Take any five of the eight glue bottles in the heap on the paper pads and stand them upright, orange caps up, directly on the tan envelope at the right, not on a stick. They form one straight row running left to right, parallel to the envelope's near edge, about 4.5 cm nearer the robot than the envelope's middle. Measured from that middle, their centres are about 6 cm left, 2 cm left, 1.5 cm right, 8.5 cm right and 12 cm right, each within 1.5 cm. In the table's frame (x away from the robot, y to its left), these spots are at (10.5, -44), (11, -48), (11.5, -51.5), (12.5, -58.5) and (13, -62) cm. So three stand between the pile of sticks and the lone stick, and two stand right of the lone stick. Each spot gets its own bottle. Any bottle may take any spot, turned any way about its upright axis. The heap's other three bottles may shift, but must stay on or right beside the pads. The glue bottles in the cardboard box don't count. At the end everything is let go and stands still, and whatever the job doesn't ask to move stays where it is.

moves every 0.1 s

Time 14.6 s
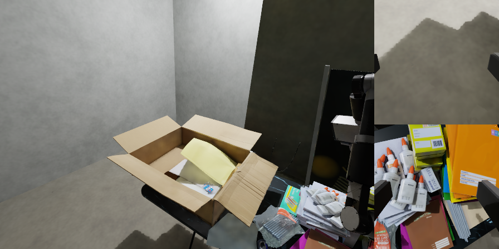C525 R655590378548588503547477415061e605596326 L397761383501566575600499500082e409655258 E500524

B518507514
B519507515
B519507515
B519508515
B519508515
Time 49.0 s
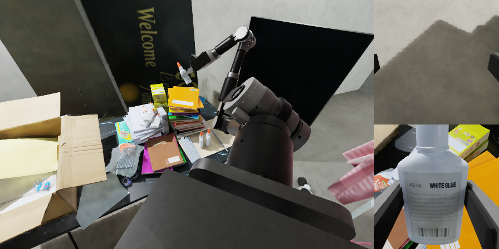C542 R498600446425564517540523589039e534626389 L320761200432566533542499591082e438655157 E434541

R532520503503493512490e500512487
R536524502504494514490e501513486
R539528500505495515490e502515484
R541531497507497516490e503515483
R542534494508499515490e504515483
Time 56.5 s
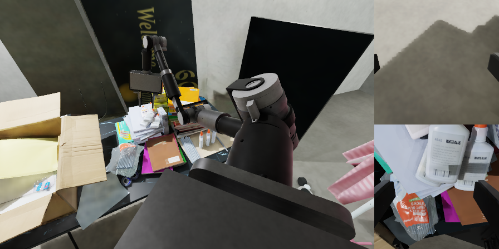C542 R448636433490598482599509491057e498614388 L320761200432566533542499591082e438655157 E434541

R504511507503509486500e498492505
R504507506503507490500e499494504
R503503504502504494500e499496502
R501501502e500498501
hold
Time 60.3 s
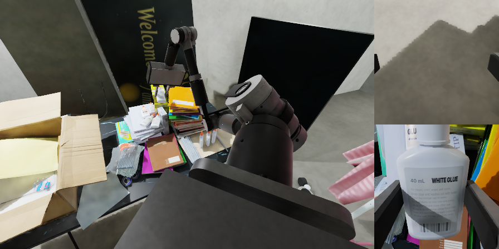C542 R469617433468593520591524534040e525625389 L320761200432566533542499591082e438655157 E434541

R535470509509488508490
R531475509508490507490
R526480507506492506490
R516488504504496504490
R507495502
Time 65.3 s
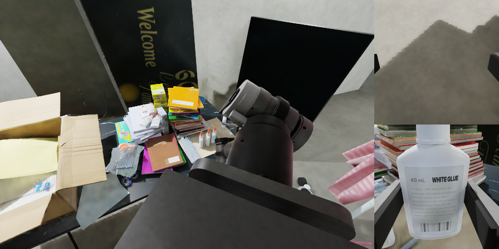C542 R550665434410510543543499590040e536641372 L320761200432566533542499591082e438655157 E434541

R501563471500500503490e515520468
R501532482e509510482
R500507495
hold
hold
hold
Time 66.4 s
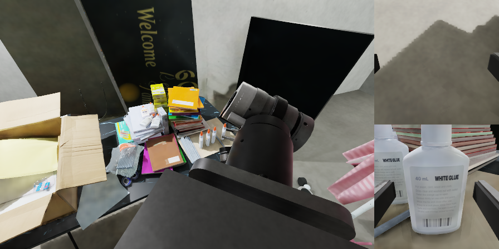C542 R552675427410509543543501590056e539645365 L320761200432566533542499591082e438655157 E434541

R518477492497502496500
R516469494495504492500
R512463495491505488500
R502462500490506486482
R494463505490506486482
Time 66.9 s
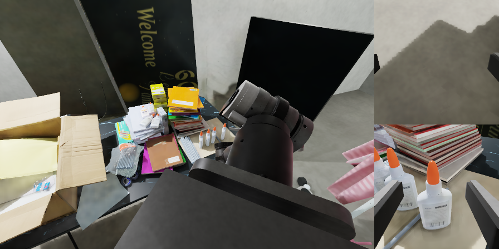C542 R558658425418532547551505586043e534642369 L320761200432566533542499591082e438655157 E434541

R483461510491506487494
R477459515491506486500
R472459518490506486500
R470459519491505487500e478490506
R470461519492504488500e484491505
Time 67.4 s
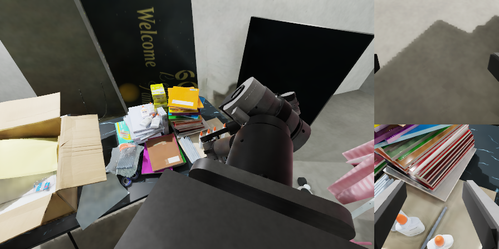C542 R545638433434559546562508578040e521636375 L320761200432566533542499591082e438655157 E434541

R471465517493504489500
R477471514495503492500
R482478512496502494500
R490488507498501496500
R496495502e505503497
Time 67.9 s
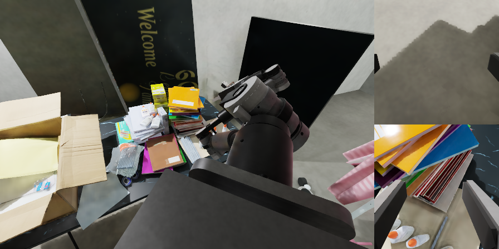C542 R536627439444570544566506575040e517632379 L320761200432566533542499591082e438655157 E434541

Re506505496
hold
hold
hold
R498499501e499500500
R492498503499499501500e497499500
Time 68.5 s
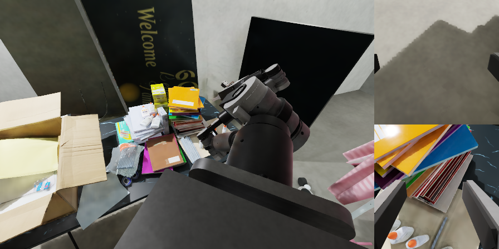C542 R535627439444570543566506575040e518633378 L320761200432566533542499591082e438655157 E434541

R482497507498498502500e495497501
R473495511497497502500e492496502
R464493513496496502500e490494503
R456492513495495502500e488493503
R448491513493494501500e486491504
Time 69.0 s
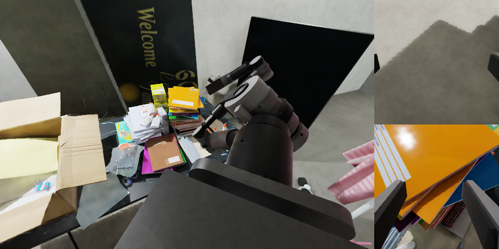C542 R517624446438571534560515578040e513630379 L320761200432566533542499591082e438655157 E434541

R442491513492494500500e485490505
R437490511492494499500e483489504
R431491507492494497500e482488504
R428492504491494496500e482487504
R427493500491495494500e482486505
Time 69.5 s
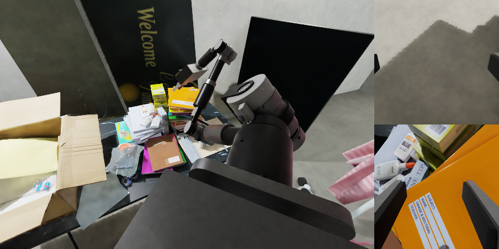C542 R482620450439578515554526580040e504624381 L320761200432566533542499591082e438655157 E434541

R428496497492497491500e483486505
R430500493492498489500e483486504
R434504490493500487500e483485505
R439507489494502486500e484484505
R445511489495503485500e485484505
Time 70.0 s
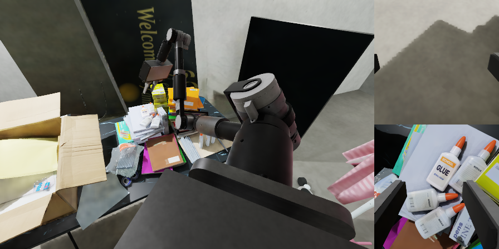C542 R447622447458591504561525576040e495617383 L320761200432566533542499591082e438655157 E434541

R453514490497505483500e486484505
R461517491499508482500e488485505
R470520495501509483500e489486505
R479522498503510483500e491487505
R486520502504511484500e492486505
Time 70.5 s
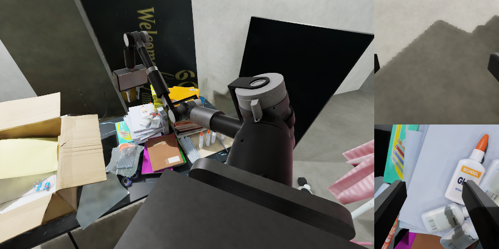C542 R430632444489599508577503563040e489609386 L320761200432566533542499591082e438655157 E434541

R493520506506512484500e492486505
R498518509507512485500e493487505
R503515512507512487500e495487505
R507513513507512489500e496489505
R509510513507510491500e497491504
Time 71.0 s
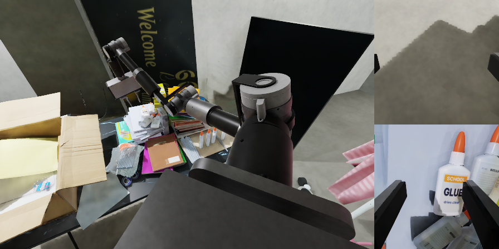C542 R431641450516597519587477543040e486603389 L320761200432566533542499591082e438655157 E434541

R509508512506508492500e498492504
R509506511505507494500e498493503
R507503509504506496500e498495502
R504502504502503497500e499496501
Re500498501
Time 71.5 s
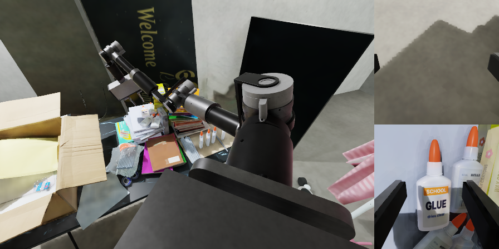C542 R434643454527593524588466533040e485600390 L320761200432566533542499591082e438655157 E434541

hold
hold
hold
hold
R501505502501501501483
R503510504501501501483
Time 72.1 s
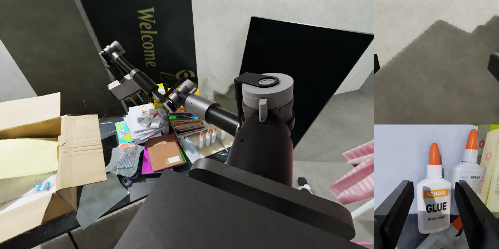C542 R434644455526593525589466532027e486601390 L320761200432566533542499591082e438655157 E434541

R504513505501500500494
R503513505
R504513504
R504513503e500509494
R504513503e499509493
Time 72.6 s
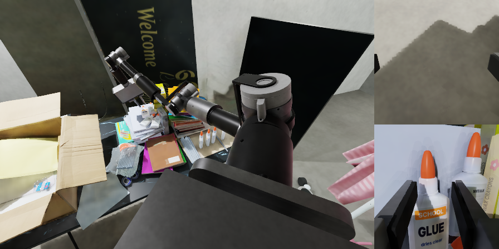C542 R437650458527593526589466531024e487604390 L320761200432566533542499591082e438655157 E434541

R502514501
R503512503
R503510503
R502507502
R502505501
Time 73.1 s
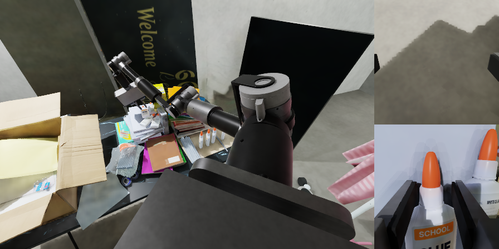C542 R437656459527593526589466531024e488606388 L320761200432566533542499591082e438655157 E434541

R501502500501500500476
R500500500501500500476e499503496
R500500500500500500486
R499501499499500500486
R500500499500500500486
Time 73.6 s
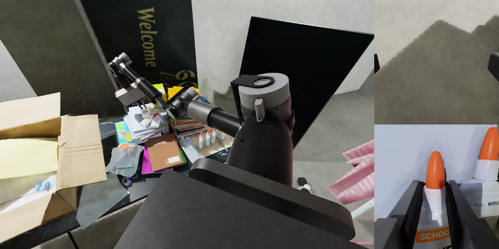C542 R438656459526593526589466531015e488607388 L320761200432566533542499591082e438655157 E434541

R500492497
R500484495500499501490
R502473492501497505490
R505465489502496507490
R511459486503494511490
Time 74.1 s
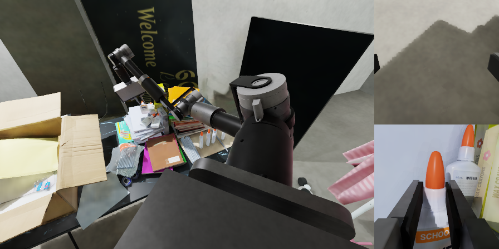C542 R439643454517594529589473535015e494610389 L320761200432566533542499591082e438655157 E434541

R513454484503492514490
R520456486503492515490e530518502
R523458488504492516490e530516501
R527462490504492516490
R531464493504492515490
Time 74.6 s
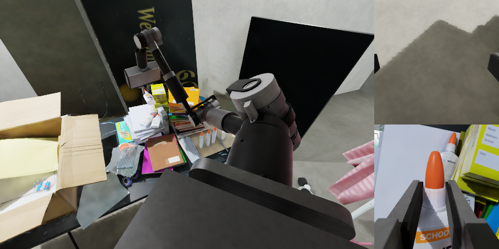C542 R449621446485592535587495549015e511619391 L320761200432566533542499591082e438655157 E434541

R534466495503492515490
R535467496503492516490
R532472498503493514490
R529477500503495511490
R518487501501498507490
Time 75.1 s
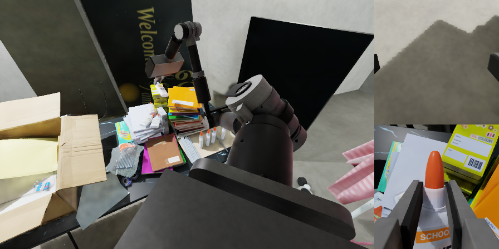C542 R464607443459584536578512561015e526623391 L320761200432566533542499591082e438655157 E434541

R510494502500499503490
R504498501
R502499501
R501499502
R501499502
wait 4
R501499501e501501499
R504499503500500501490e501501499
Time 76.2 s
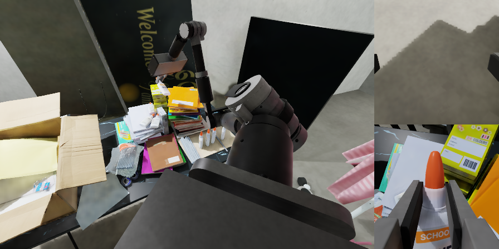C542 R466605444457583536577514562015e527623391 L320761200432566533542499591082e438655157 E434541

R509499506499499502490e501501498
R514499509499498502490e501501499
R518499513498497502490e501500499
R523500515498497503490e502500500
R527500516498496505490e503501499
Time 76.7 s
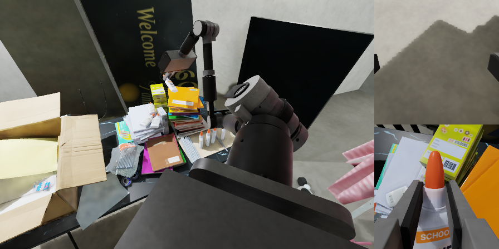C542 R476605450451581532573518566015e528624391 L320761200432566533542499591082e438655157 E434541

R531502516497495505490e503500499
R534504517497495506490e503500500
R537506516498495508490e504501499
R540508515499495509490e505501498
R543510514499494510490e506501499
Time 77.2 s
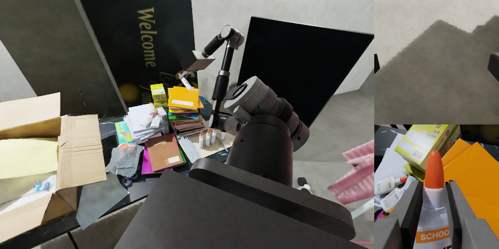C542 R495608458438575524562529573015e530624390 L320761200432566533542499591082e438655157 E434541

R544513512500494511490e507500500
R545515510502494512490e508502499
R546517507503494513490e509502499
R546518504504495513490e510502499
R546520501506496514490e511502498
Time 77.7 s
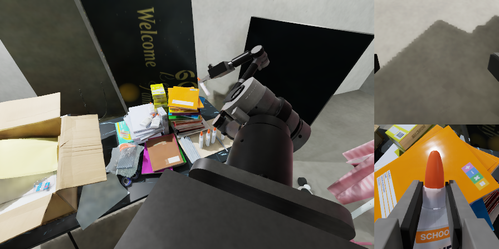C542 R519617462421557520546535582015e535625389 L320761200432566533542499591082e438655157 E434541

R545521498508497515490e511503498
R543522496508498515490e511503498
R542521494510499515490e513503498
R540521491511500515490e513503497
R537521490512501514490e512503497
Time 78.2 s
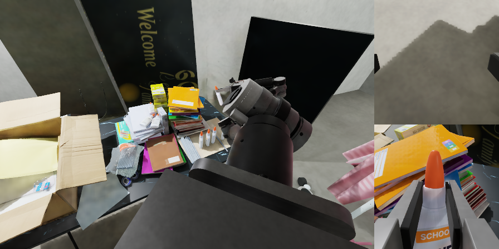C542 R541628458408530526534528590015e541627388 L320761200432566533542499591082e438655157 E434541

R535519489513503513490e512504496
R533518488513504512490e512504496
R530517487513505511490e511504496
R527515487513506511490e510504496
R524514487512506509490e509503496
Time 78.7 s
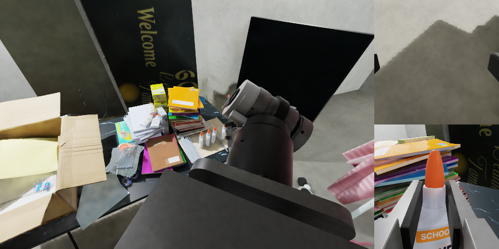C542 R557637452407503537537512592015e547629386 L320761200432566533542499591082e438655157 E434541

R521512489511506507490e509503497
R518510490510506507490e508503496
R515508490508505506490e507503497
R512506492506505504490e505502498
R508505495504504502490e503501498
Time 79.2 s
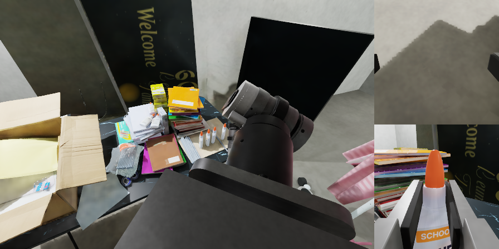C542 R565642447412488546546501589015e550630385 L320761200432566533542499591082e438655157 E434541

R505503497503502501490e503500499
R502501499e502500500
hold
hold
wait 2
R492524488500499501490e497512487
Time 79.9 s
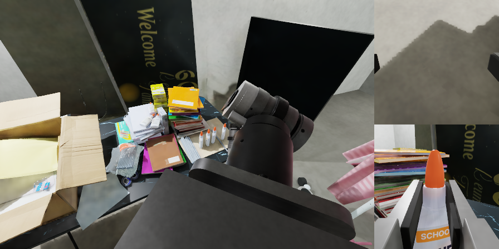C542 R565644445412486546546499589015e551631383 L320761200432566533542499591082e438655157 E434541

R479569462500499502490e494533462
R477578452499500503490e493536454
R488541472e496518475
R498509493
hold
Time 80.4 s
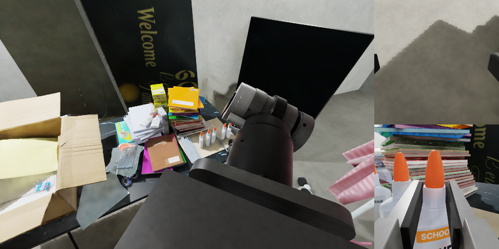C542 R559666432412484545546501589015e549641371 L320761200432566533542499591082e438655157 E434541

hold
hold
R500499500500500500517
R500499500500500500517
R503496498500500500507
R508493496
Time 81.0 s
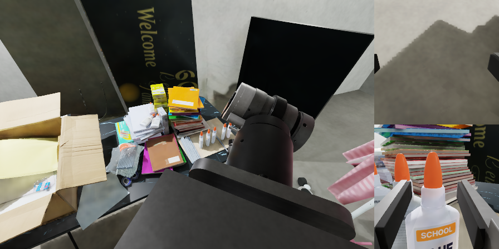C542 R560665432412484546546501589032e549641371 L320761200432566533542499591082e438655157 E434541

R515485492
R521478490
R513486495e505500499 Le500500500
R504496499e501504493 Le500500500
R510486493
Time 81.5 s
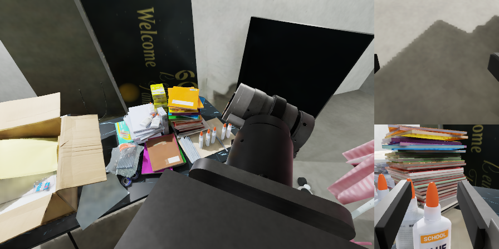C542 R566658428412484546546501589032e552641371 L320761200432566533542499591082e438655157 E434541

R511485494e503500499 Le500500500
R505494500e502503494 Le500500500
Re500505491 Le500500500
R510486493
R510485493e504500498 Le500500500
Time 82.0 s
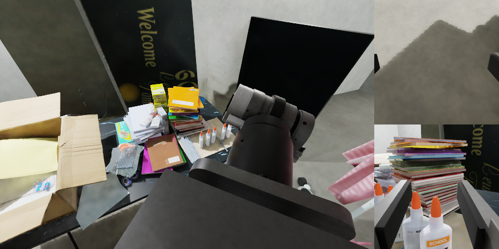C542 R570652426413484546546501589032e554642369 L320761200432566533542499591082e438655157 E434541

R504494499e502503494 Le500500500
R505491497
R505491497e502501497 Le500500500
R507488497
R505492496
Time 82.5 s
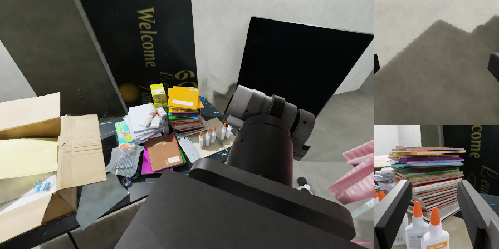C542 R573648425412484546546501589032e555642368 L320761200432566533542499591082e438655157 E434541

R502496499
hold
hold
hold
hold
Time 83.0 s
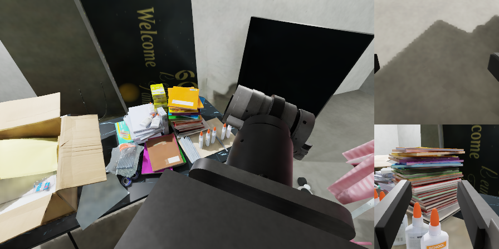C542 R573647425412484546546501589032e556642368 L320761200432566533542499591082e438655157 E434541

hold
hold
hold
hold
hold
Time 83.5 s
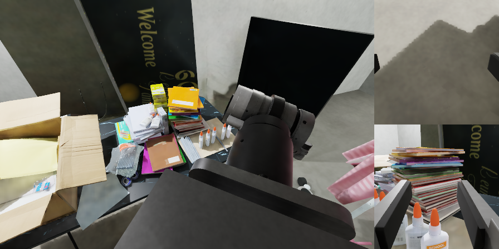C542 R573647425412484546546501589032e556642368 L320761200432566533542499591082e438655157 E434541

hold
hold
hold
hold
hold
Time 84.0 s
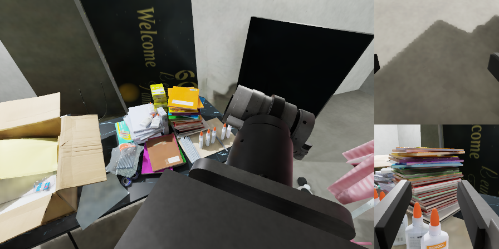C542 R573647425412484546546501589032e556642368 L320761200432566533542499591082e438655157 E434541

done
